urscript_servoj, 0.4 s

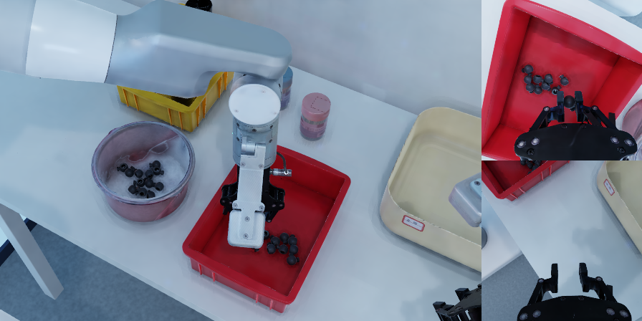R joints 109 87 -105 -102 37 40 67, 393 -347 194, 24 40 -89, 86 -51 0, 27. L joints -103 -4 118 -63 -31 -10 -71, 416 -59 96, -15 -8 -99, -44 90 0, 13. Camera 33 -265 853, 50 30 -81, 51 -86 0
servoj([1.8960, 1.5186, -1.8260, -1.7794, 0.6405, 0.6947, 1.1675]) # right
rq_move(155) # right
servoj([-1.8052, -0.0643, 2.0584, -1.0927, -0.5352, -0.1799, -1.2434]) # left
rq_move(208) # left

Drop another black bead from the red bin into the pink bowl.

servoj([-1.8297, 0.0070, 2.0650, -1.1528, -0.5286, -0.1961, -1.2403]) # left
rq_move(255) # left
